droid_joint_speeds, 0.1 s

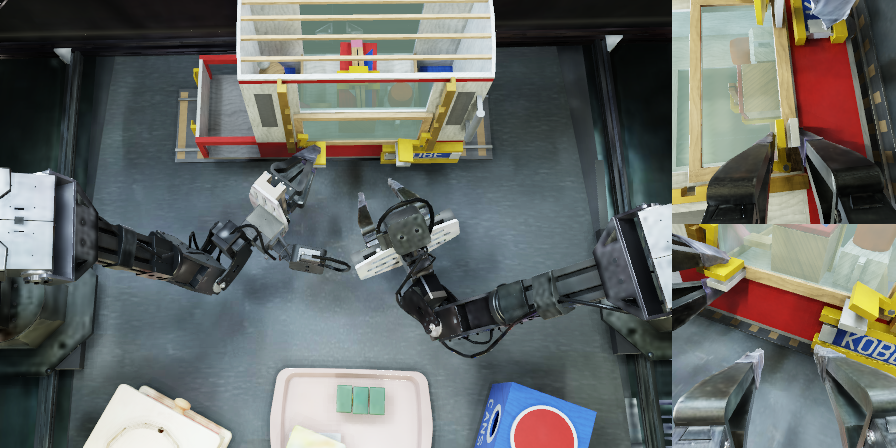R joints 9 26 31 -92 72 140, 140 -48 86, 90 35 -25, 38 -92 10, 37. L joints 4 25 44 -47 -73 105, 189 42 111, 74 -67 -6, -5 4 -100, 16. Camera -147 20 976, 26 -1 -96, -2 -100 0

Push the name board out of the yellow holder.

[-0.08, 0.03, -0.03, -0.05, -0.06, 0.20, 0.36, 0.00, 0.00, 0.00, 0.00, 0.00, 0.00, 1.00]
